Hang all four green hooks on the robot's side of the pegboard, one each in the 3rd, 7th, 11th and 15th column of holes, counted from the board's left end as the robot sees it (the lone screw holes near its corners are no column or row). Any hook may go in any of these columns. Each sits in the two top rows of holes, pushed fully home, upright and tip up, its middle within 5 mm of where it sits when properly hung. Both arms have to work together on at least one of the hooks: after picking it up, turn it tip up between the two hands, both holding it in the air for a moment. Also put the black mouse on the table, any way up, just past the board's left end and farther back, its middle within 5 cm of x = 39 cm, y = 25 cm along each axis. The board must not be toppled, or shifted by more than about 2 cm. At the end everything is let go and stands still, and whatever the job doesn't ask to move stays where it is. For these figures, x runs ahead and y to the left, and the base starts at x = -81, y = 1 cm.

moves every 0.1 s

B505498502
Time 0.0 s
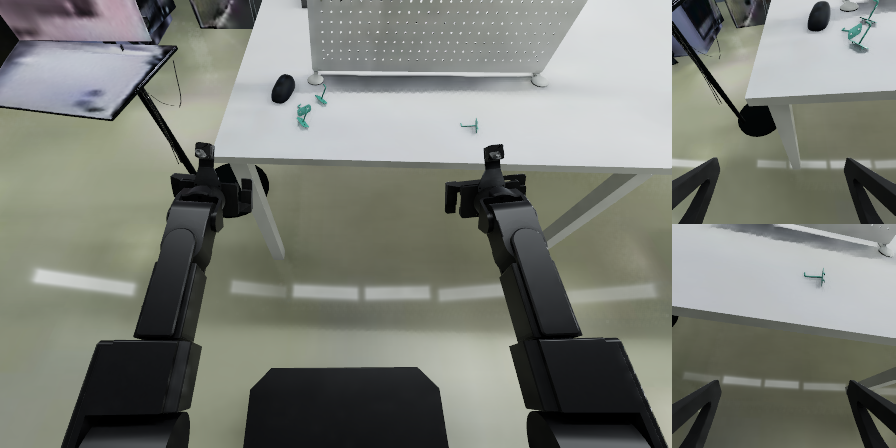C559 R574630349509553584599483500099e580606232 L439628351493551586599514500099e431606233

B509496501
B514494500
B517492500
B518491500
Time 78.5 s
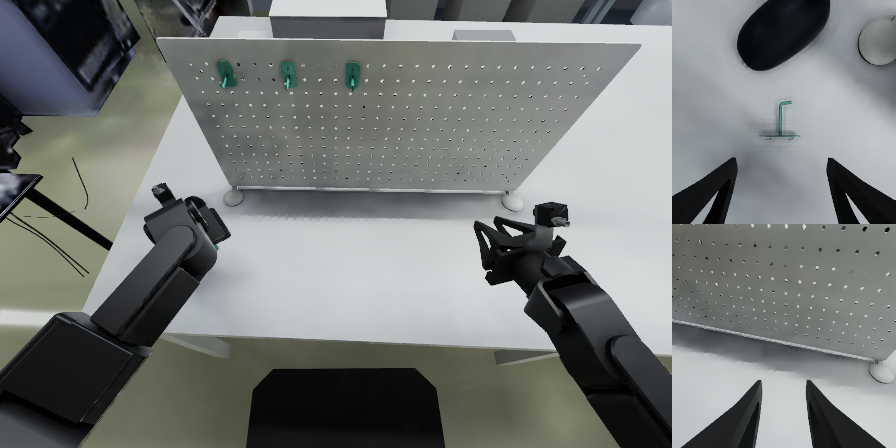C560 R565607315478535591597500524034e611588203 L432639320480594527580500560071e411592243

L498497502
L499498502
L499498502
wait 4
L500506500
L499514501
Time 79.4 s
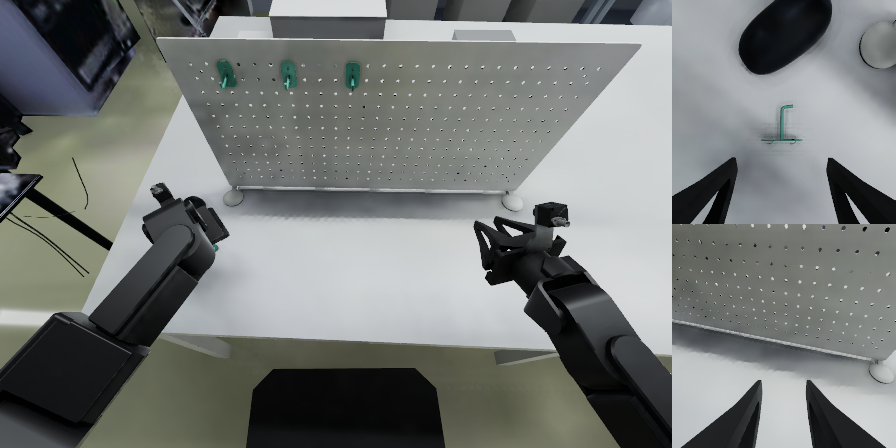C560 R565607315478535591597500524034e611588203 L430640321479594528580500560071e411592243

L500522501
L504528499499500499500
L508529497
L506525497
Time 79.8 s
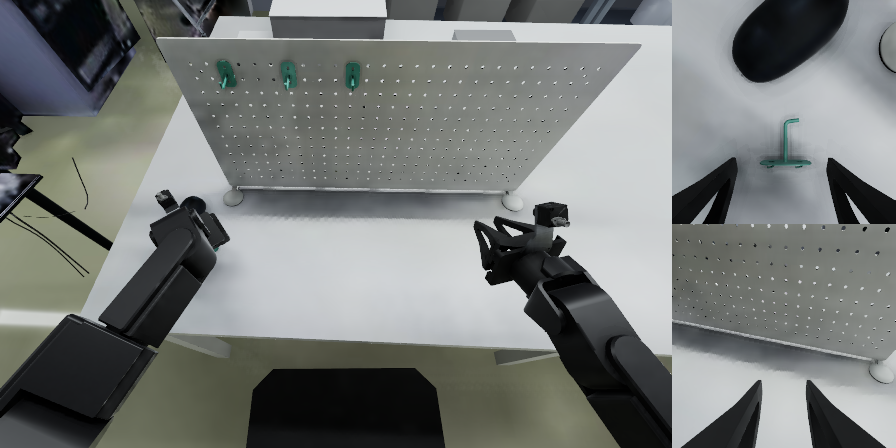C560 R565607315478535591597500524034e611588203 L428648323479593529580500560071e413594242

L504516500499500499488
L506512500499500499488
L509508500499500498493
L510506500
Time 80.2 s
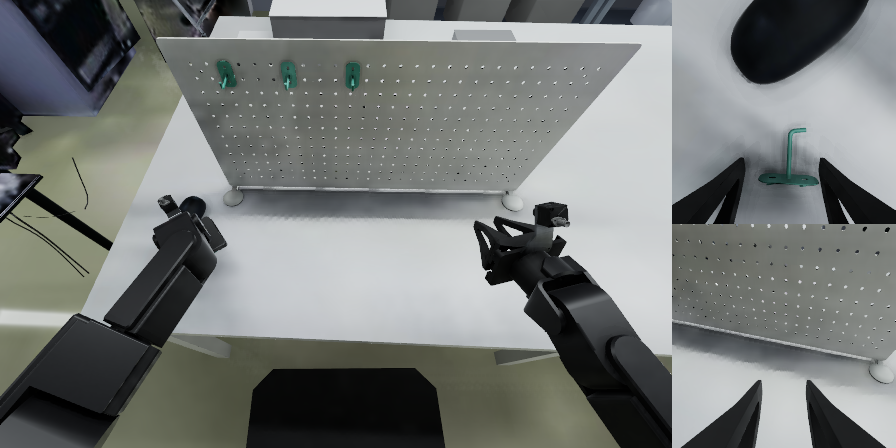C560 R565607315478535591597500524034e611588203 L427652323478594527580501560059e415595242

L510503501
L510502501
L511501501
L511501501
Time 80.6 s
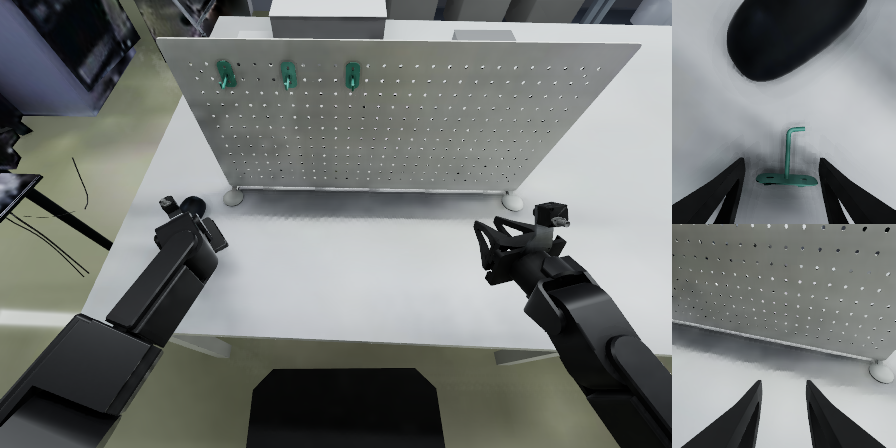C560 R565607315478535591597500524034e611588203 L428652323479594527580501560059e415595242

L508501500
L503500500
hold
hold
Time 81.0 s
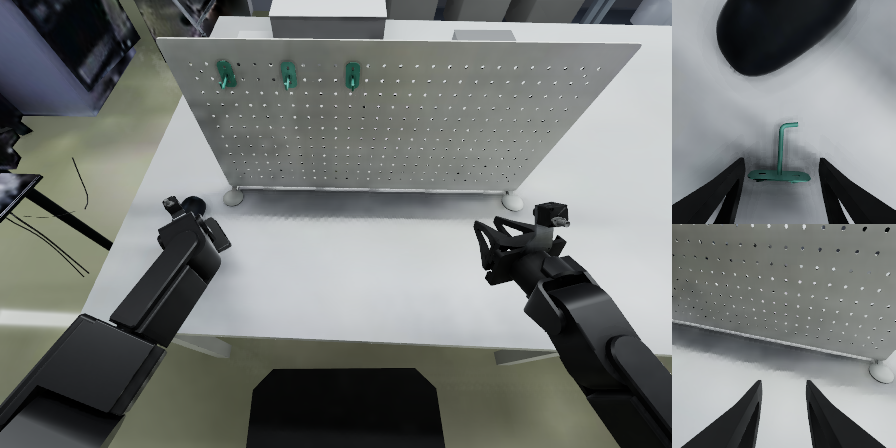C560 R565607315478535591597500524034e611588203 L429652323480594527580500560059e416596242

R497500499501499498500 L501499500500500500475
R495500498503499496500 L501499500500500500475
R488501493505497491500 L501499500500500500486
R482503489506496488500 L501499500500500500490
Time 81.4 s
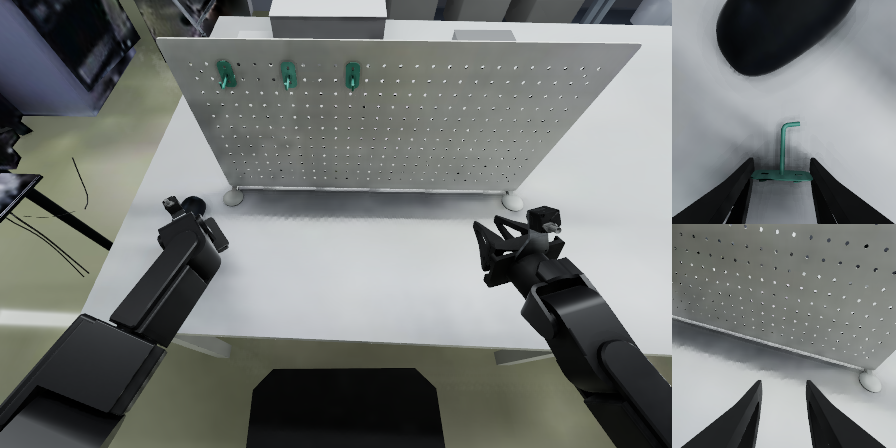C560 R563607314480531593596487525034e610588202 L429652323480594527580500560044e416596242

R473503486507494486495 L501496500500500500490
R469502485509493483495 L501492500500500500490
R467502484510493482500 L502484500501501500490
R467503483509493482500 L500475502501502501490
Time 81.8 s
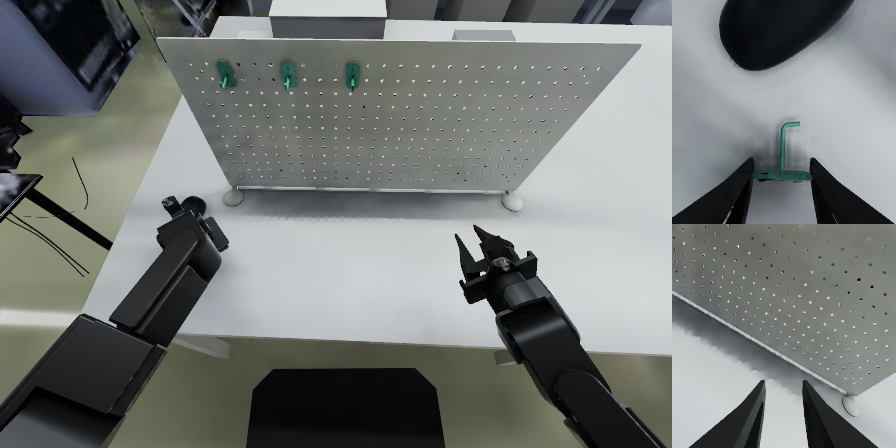C560 R553606309479522595585457529028e608590200 L430650322481595525580500560044e415595242

R468505483509493482500 L503470502502508501490
R470505483510493482500 L501468503503512502490
R470510483508494481500 L506471502504517502490
R470511483508494481500 L513478500504522501490
